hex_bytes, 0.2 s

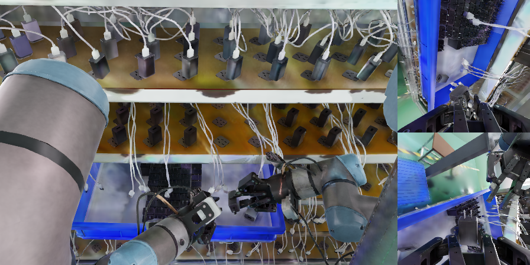R 111 718 468, -80 59 12, -56 -80 21, 37. L 47 672 422, 53 47 70, -19 -74 64, 24. Camera 661, 1 70 71, 100 -1 0

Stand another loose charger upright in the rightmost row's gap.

8358468027AF84D932FEB7BF7FA7D5800800800BAD
